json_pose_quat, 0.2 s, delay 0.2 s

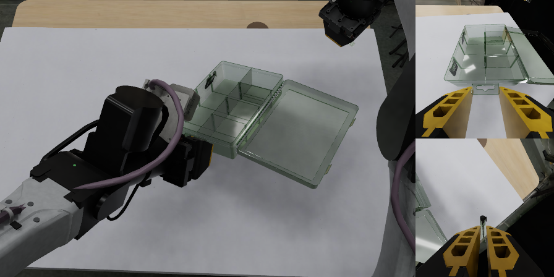R 477 -220 129, 14 -4 -99, 71 -70 13, 7. L 276 37 108, 52 -50 -70, -45 -85 27, 40. Camera -1 0 706, 43 2 -90, 1 -100 -1
{"right": {"position": [0.477, -0.220, 0.129], "rotation": [0.045, 0.919, 0.388, 0.059], "gripper": 0.007}, "left": {"position": [0.276, 0.037, 0.108], "rotation": [0.214, 0.905, -0.171, 0.326], "gripper": 0.040}}

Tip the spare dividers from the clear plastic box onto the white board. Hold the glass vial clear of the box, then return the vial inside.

{"right": {"position": [0.501, -0.276, 0.122], "rotation": [0.058, 0.902, 0.421, 0.082], "gripper": 0.003}, "left": {"position": [0.286, 0.036, 0.143], "rotation": [0.237, 0.916, -0.102, 0.307], "gripper": 0.025}}
